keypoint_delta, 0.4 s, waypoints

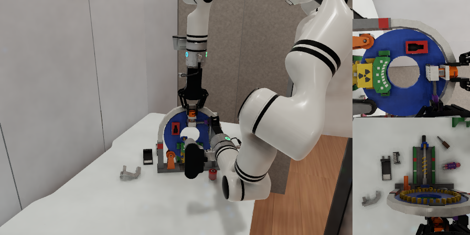R 49 290 791, -3 100 2, 100 3 8, 22. L 106 329 791, -9 -2 100, 0 -100 -2, 8. Camera 515, 0 37 93, 100 0 0

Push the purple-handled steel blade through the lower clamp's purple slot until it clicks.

R500500500522501501479499498 L488500499500508499500492499
